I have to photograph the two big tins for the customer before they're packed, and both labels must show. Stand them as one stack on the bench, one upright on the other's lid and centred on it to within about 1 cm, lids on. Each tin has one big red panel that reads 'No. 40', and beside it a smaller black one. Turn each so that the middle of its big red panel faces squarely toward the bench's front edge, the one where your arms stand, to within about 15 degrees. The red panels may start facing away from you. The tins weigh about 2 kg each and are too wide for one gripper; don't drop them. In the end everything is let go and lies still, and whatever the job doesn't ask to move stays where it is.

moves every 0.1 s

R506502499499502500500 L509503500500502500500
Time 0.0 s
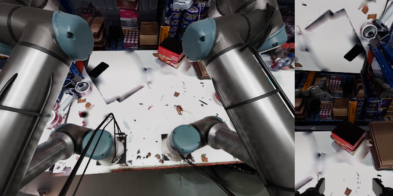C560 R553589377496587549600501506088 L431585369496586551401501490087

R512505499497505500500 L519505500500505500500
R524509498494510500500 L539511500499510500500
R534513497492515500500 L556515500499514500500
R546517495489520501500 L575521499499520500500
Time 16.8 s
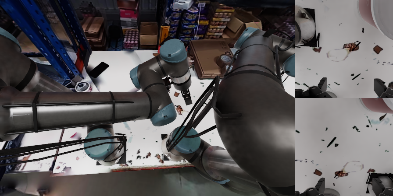C560 R607636339461592496509500400088 L556636333542591504490500600087

R600495447501530501500 L600507499500531500500
R600496446501530501500 L603508500500531500500
R599497446501531501500 L606509499500532500500
R599499446501531501500 L608510499500532500500
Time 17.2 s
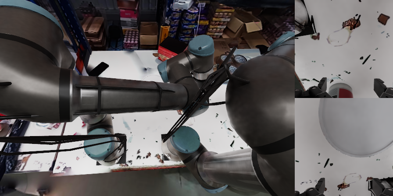C560 R631635326460591507483500401088 L581637333542591493516500599087

R596501446501531501500 L610512498500532500500
R594503447500531501500 L611512498500532500500
R589507448500531501500 L612513497500532500500
R585510450500531501500 L612513496500532500500
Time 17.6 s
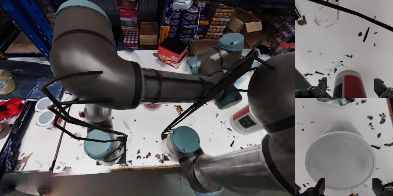C560 R654636314462591517459500409088 L607639333539591483540500591087

R574515455501528500500 L604513495500529500500
R564519460501526500500 L596513495500527500500
R548520469501520500500 L578511495500521500500
R535519477501516500500 L562509495500517500500
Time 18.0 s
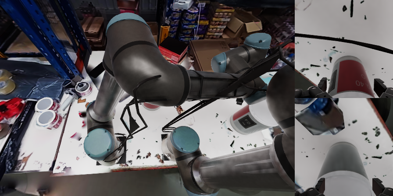C560 R669640304466591525440500420088 L630642333534591475559500581087

R522514485500511500500 L541507496500512500500
R514509491500507500500 L525505497500508500500
R508505496500504500500 L514503497500505500500
R505502498 L507502498
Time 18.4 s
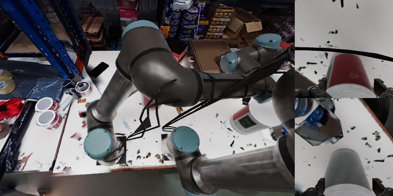C560 R673643301468591527434499424088 L638643332532591472565500576087

R503500500 L504502498
L502502498
hold
hold
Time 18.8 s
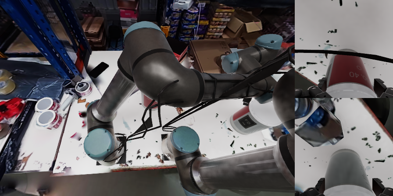C560 R674643301468591528434500425088 L639643332532591472566500575087

hold
hold
hold
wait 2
L499498501
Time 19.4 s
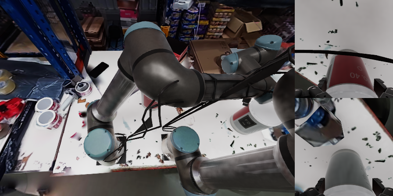C560 R674643301468591528434500425088 L638644332531591472566500575087

L500497501
L500498501
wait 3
R497508502 L501506500
R495515504 L503512498
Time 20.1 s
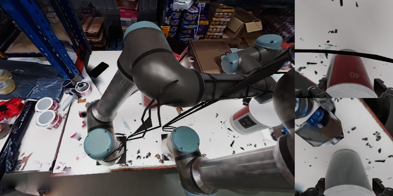C560 R674643301468591528434500425088 L638643332532591472566500575087

R491528508 L506525495
R488538511 L509537492
R486541513 L512543489
R484542514 L514545487
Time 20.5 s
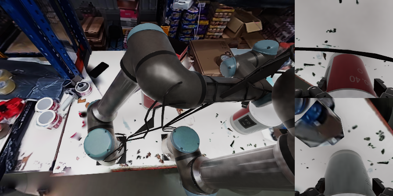C560 R671651304468591528434500425088 L640650331532590472566500575087

R486534513 L513539488500500501500
R487527511500500499500 L512532489
R490517508 L509522491
R493509506 L506513493
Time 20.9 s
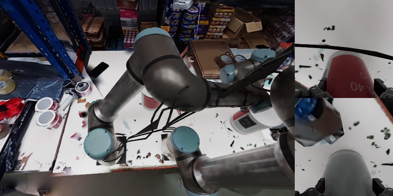C560 R668657306468591528434500425088 L643656329532591472566500575087

R495502504 L504505494
R497498503 L503500494
R498495503 L503497495
R498494503501500501500 L503495495
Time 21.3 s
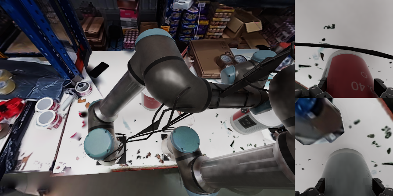C560 R667658307469591528434500425088 L644657328532591472566500575087

R498493503 L503493495500501499500
R498492503 L504491494
R498491503 L505489494
R498491503 L505487494
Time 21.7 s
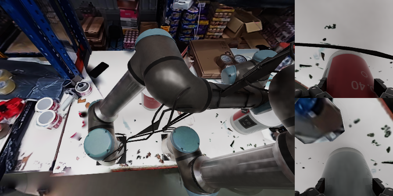C560 R667657307468591528434500425088 L644657327531591472566501575087

R498490503 L505486494
R498489503 L505485494
R498489503 L505485494
R497489503 L505485494
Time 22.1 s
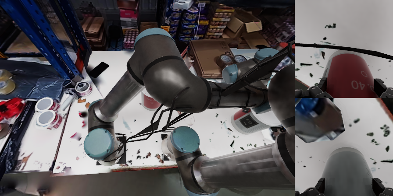C560 R667654307468591528434500425088 L644655327531591473566500575087

R497491503 L505487494
R497493503 L505489494
R497495503 L505491495
R497497502 L505493495
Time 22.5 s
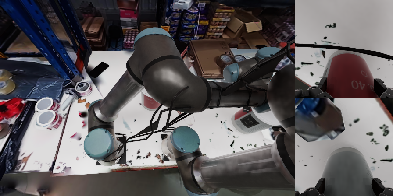C560 R667653307469591528434500425088 L644653327531591473566500575088

R497498502 L505494495
R497498502 L505494494
R497498502 L505494494
R497498502 L505494494
R497499502 L505495494
R497499502 L505495494
R497499502 L505495495
R497499502 L505495495
R497499502 L505495495
R497499502 L505495494
R496498504 L503494495499500498500
R494497505501498501500 L500493496
R491496507501496501500 L496492497499497498500
R487495510501494501500 L491491498499495498500
R500500500500500500500 L500500500500500500500
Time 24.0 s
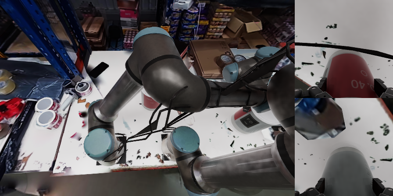C560 R667653308468591528436500423088 L643653327531591473565501576088

R500500500500500500500 L500500500
R503501498 L502500500
R507502495 L507502499
R509503493 L511504497
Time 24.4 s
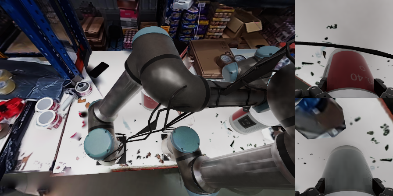C560 R667653308468591527436501423088 L643652327532591473565500576087

R509503493 L510504497
R507502494 L508504497
R505502496 L505504497
R503501497 L503504497
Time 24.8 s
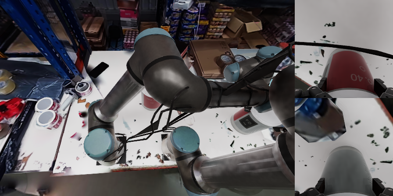C560 R669653307468591528436501423088 L645652327532591473565500576088

R502501498 L502504497
L502504497
L501504498
L501504498
L501503498
L501502499
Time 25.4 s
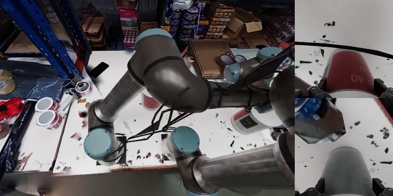C560 R669653306468591528435500424088 L645653327532591473565500576087

L500501499
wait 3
L498504501
L495510505
L494514507
L494513507
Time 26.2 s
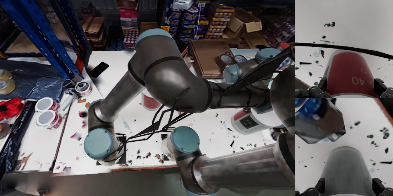C560 R669653306468591528435500424088 L645655327531591472566500575087

L496509506
L497505504
L498503503
L499501502
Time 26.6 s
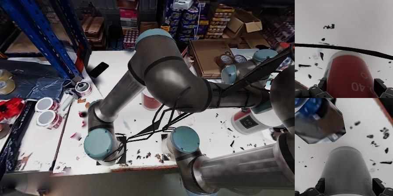C560 R669653306468591528435501424088 L644657328531591472566500575087

L499501502
L499500502
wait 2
R501503499
R505510497500501500500
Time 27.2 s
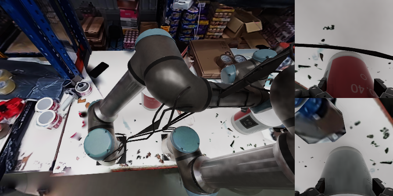C560 R669653306468591528436501424088 L644657328531591472565500576087

R507514496499502500500
R506514496
R504511496
R503507497
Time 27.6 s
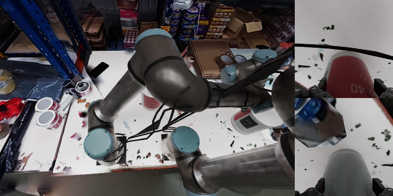C560 R670656306469591528435500424088 L644657328531591472565500576087

R501504498
R501503498
R500502499
hold
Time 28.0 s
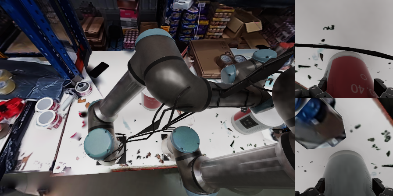C560 R671657305469591527434500425088 L644657328531591472565500576087

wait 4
R499502501 L502502499
R498504502 L503505498
R497506504 L504507498
R495507505 L506509497
R495504506 L505508497
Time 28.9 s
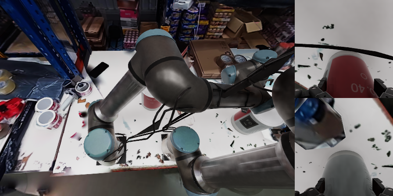C560 R670658306468591527434500425088 L645658328532591473566500575087

R496501505 L505505497
R497497505 L504501497
R498494504 L503498497
R498493504 L503496497499500500500
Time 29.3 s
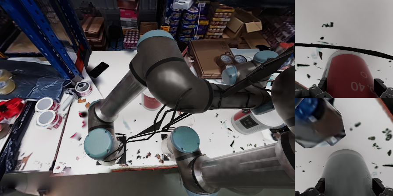C560 R669659307468591527434500425088 L646658327532591473566500575087

R498492504 L503495496
R498492503501500500500 L504493496
R499491504 L504492496499500499500
R499490504 L505490496
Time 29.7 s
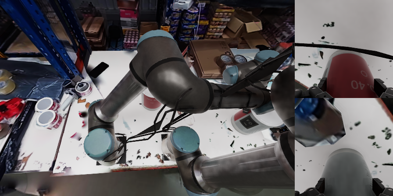C560 R669657307468591527434500425088 L646657327531591472566501575087

R498489504 L505489496
R498488504 L505487496
R497487504 L505485496499500498500
R497487503 L505484496
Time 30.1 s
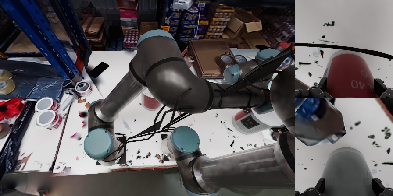C560 R669655307469591528434500425088 L646655327531591472566501575088

R497487503 L504485496
R497490503 L504487496
R497492503 L504489496
R497494503 L504491496
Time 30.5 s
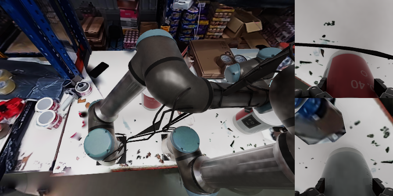C560 R669654307469591528434500425088 L646654327531591472566500575088

R497495504 L504492496
R497496504 L504493496
R497496504 L505494496
R497496504 L505494496
R497496503 L505494496
R497497503 L504494496
R497497503 L504494496
R497497503 L504494496
R497497504 L504494496
R497497504 L504494496
R497497504 L504494496
R497497504 L504494497
R496497504 L503494497
R494497505 L501494498
R493497506501499501500 L499494498
R489497507 L496494500
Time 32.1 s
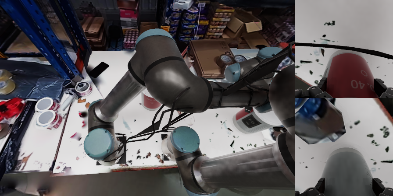C560 R669653307469591528434500425088 L646653327531591472566500575088

R486497509501498501500 L493495501
R482497512501497501500 L488495503500498498500
R480497514501496501500 L484496504500497498500
R475496517501493501500 L478495506500494498500
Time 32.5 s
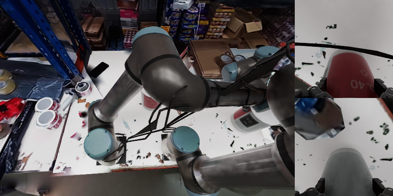C560 R666653309468591527435500424088 L642653328532591472565500576088

R472496520501491501500 L473495507500491498500
R467496523501488500500 L467495508499488498500
R464496526501485500500 L462495508499485499500
R459496530501482500500 L456495509499482499500
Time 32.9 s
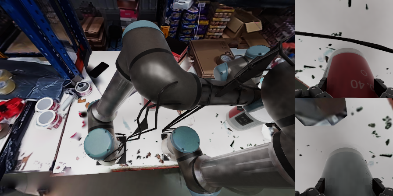C560 R659653313465591524442500418088 L634653330535591475558500581088

R455495533501479501500 L452494510499479499500
R452495535501476501500 L449495510500477498500
R450496537501475501500 L447495510500475498500
R449496537500474501500 L447495509500474498500
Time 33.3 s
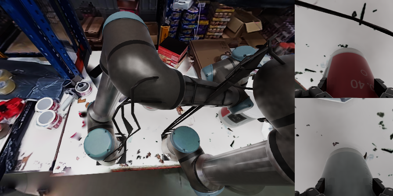C560 R651653320462590519456500410088 L623652332538591481545500590088

R448497538500473501500 L447496509500473498500
R448497537500473500500 L448496509499473498500
R447497537500473500500 L449496509499473498500
R447497537500473501500 L451496509499474498500
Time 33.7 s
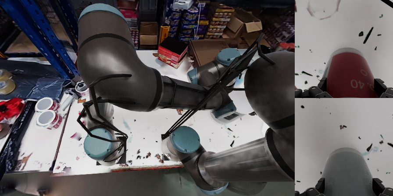C560 R638653329458591509479500402088 L608652335541591491521500598088

R447497536500474501500 L452496509500474498500
R447497535500474501500 L454496509500474498500
R447498534500474501500 L455496508500474499500
R447498533500475501500 L456496508500474499500
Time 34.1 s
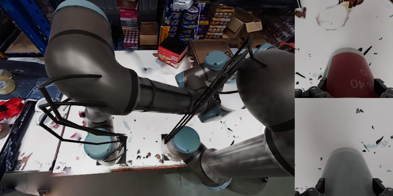C560 R627652338457590500500500400088 L596652337542591500500500600088

R447498533500475501500 L457496509500474498500
R447498532500475501500 L458496509500475498500
R446498532500475501500 L459497509500475498500
R446498531500475501500 L460497510500475498500
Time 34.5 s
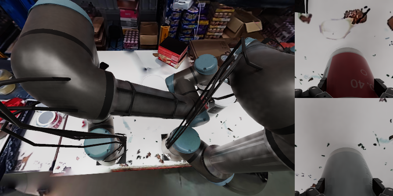C560 R617652345458590492518500402088 L587652339542591508482500598088

R446498530500475501500 L461497510500475498500
R446498530500476501500 L462497510500475498500
R446498529500476500500 L463497510500475498500
R446498528500476500500 L463497511500476498500
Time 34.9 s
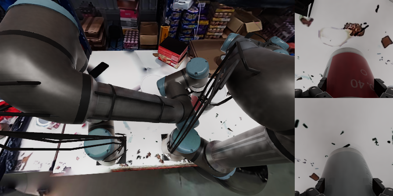C560 R604652354461590483540500408088 L576652341539590517460500592088

R445498527500476500500 L464497511500476499500
R447498526499477501500 L466497511500477499500
R449498524499478501500 L468497511501478499500
R454498520499481501500 L471497510501480499500
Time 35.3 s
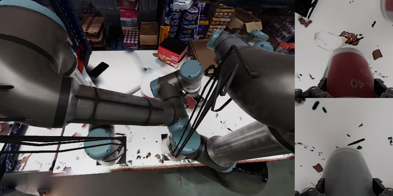C560 R592652361465591476556500417088 L567652343535591524444500583088

R458498518499483501500 L475497510501482499500
R464498514499485501500 L479497509501485499500
R469498511500488501500 L482498508500487499500
R475499508499490501500 L487499507501489499500
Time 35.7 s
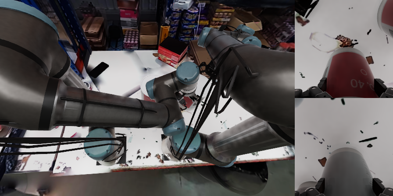C560 R584652365468591472566500425088 L561652344532591528434500575088

R480501505499492501500 L490500506501492499500
R486504502499495500500 L494503505501494499500
R490506500499497500500 L497505505501496499500
R493507498 L499507504
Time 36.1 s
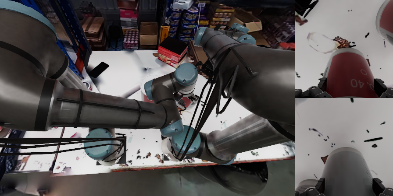C560 R581653367470591470570500429088 L559653345531591530430500572088

R495509497 L501507504
R496508497 L501507504
R497508497 L501506504
R497506498 L501504503
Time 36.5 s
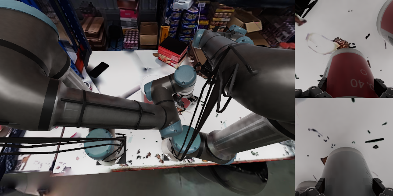C560 R580655367470591470570500429088 L559655345530591530430500571088

R498504498 L501504503
R498503498 L500503502500499500500
R499502499500500500500 L499503502
L499502502
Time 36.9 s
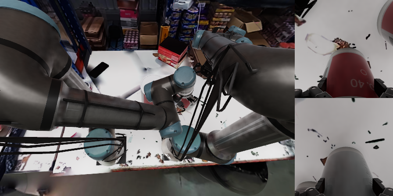C560 R580656367470591470570500429088 L559656345530590530430500571088

L499501502
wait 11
R501499500 L498501500
R502499502 L496501498
R505498505 L493500495
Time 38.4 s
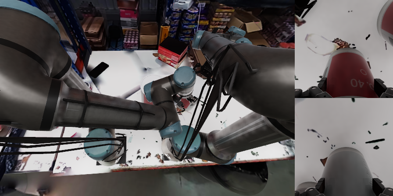C560 R580656367470591470570500429088 L558656345530590530430500571087

R509497508501499499500 L490499492
R512489513502499498500 L488492489
R514481515503499497500 L486484487
R515467514504501497500 L485469487499501501500
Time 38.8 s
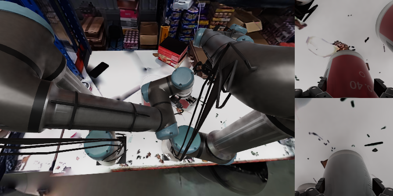C560 R583654369471591471571500429088 L556654342530590530430500571087

R516454513504502497500 L485457488
R518454502503514497500 L483457498499513501500
R521458492502524498500 L480461508500524500500
R521468482501534499500 L479471518500535500500
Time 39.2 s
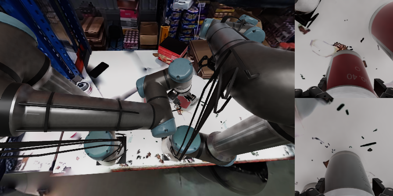C560 R586646371472593475566500425088 L553645341531591528434500575087

R520476475500541501500 L479479526500541500500
R517484470500544502500 L483486531500544499500
R514490466499546502500 L486490534500546499500
R511494464500547502500 L490495537500547499500
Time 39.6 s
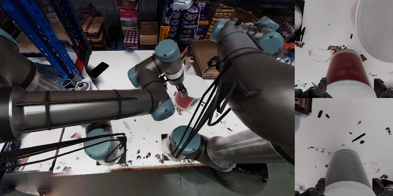C560 R591640364464592487533500406088 L547640348539591514467500594087

R507498463500547502500 L492498538500547499500
R503501462500547503500 L496503539500547499500
R500504462500547503500 L499506539500547499500
R497506465500544503500 L502508536500543499500
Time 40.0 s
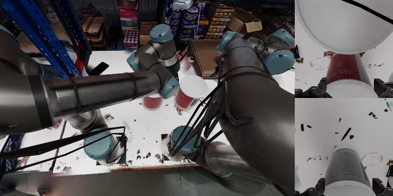C560 R593641355460592502495500400088 L546640357541591498506500600087

R494507468501541502500 L505509533500540499500
R494506475501533502500 L505508527500532499500
R494505480501526501500 L505507522499526500500
R495503487501517501500 L504505515499517500500
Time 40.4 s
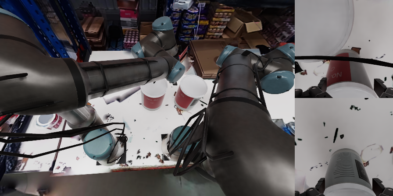C560 R591642348461591514466500406088 L547642364540591486534500594087

R497502492501511501500 L503504509499511500500
R498501496500506500500 L502503505499506500500
R499500498 L501502502
L500502501
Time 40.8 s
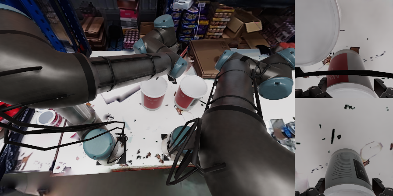C560 R591643346461591517459500409088 L548642365538591483541500591087

hold
hold
hold
hold
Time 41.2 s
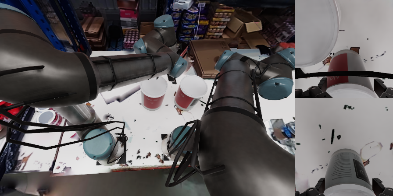C560 R591643346462591517459500409088 L548643365538591482541501591087

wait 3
R498507501 L502507499
R496515502 L505515498
R491528504 L509528496
R487539506 L513539494
R484542507 L516542492
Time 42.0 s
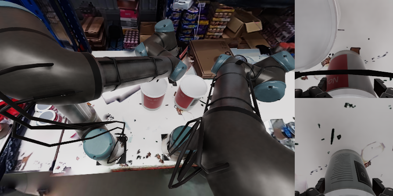C560 R589648347462591517459500409088 L550648365539591482541500591087

R482543508 L517543491
R483535507 L516536492
R484528506 L515529493501499501500
R488518505 L511518495
